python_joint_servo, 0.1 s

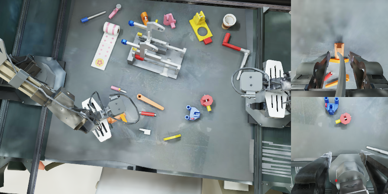R joints 13 -43 33 -3 85 13, -35 -285 246, -1 25 -97, 100 3 0, 50. L joints -31 0 35 16 49 -76, -137 174 59, 12 -20 -97, 84 55 -1, 38. Camera -196 22 919, 19 1 -98, 9 -100 1
right.servo_j([0.230, -0.748, 0.569, -0.049, 1.481, 0.225])
right.gripper.move(0.050)
left.servo_j([-0.548, 0.002, 0.616, 0.282, 0.856, -1.322])
left.gripper.move(0.038)

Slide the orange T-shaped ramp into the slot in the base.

right.servo_j([0.222, -0.734, 0.568, -0.041, 1.472, 0.223])
left.servo_j([-0.538, 0.035, 0.628, 0.285, 0.830, -1.324])
left.gripper.move(0.037)
